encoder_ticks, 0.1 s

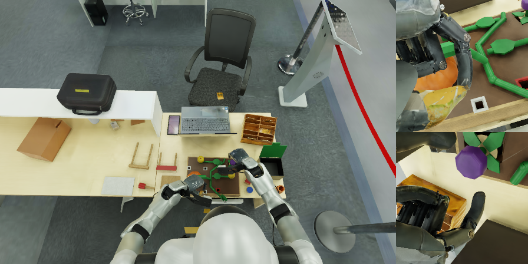R joints -43 -13 33 -72 63 36 5, 480 -166 112, 6 3 -100, 91 41 7, 53, tips 25 101 130, 18 159 138, 2 107 74, -20 110 78, -39 109 74. L joints -31 10 -44 -92 -43 -39 2, 312 16 133, -26 -30 -92, -84 53 7, 0, tips 56 -122 107, 53 -130 124, 28 -105 68, 7 -114 72, -12 -119 68. Camera 79 48 1291, 46 -1 -89, -4 -100 -1
1557,1899,2424,1224,2765,2459,2108,53,25,101,130,18,159,138,2,107,74,-20,110,78,-39,109,74,1694,2162,1550,997,1556,1601,2069,0,56,-122,107,53,-130,124,28,-105,68,7,-114,72,-12,-119,68

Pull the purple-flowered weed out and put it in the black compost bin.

1553,1897,2426,1236,2768,2448,2100,57,25,101,130,18,158,138,2,107,74,-20,110,78,-39,109,74,1694,2162,1550,997,1556,1601,2069,0,56,-122,107,53,-129,124,28,-105,68,7,-114,72,-12,-119,68
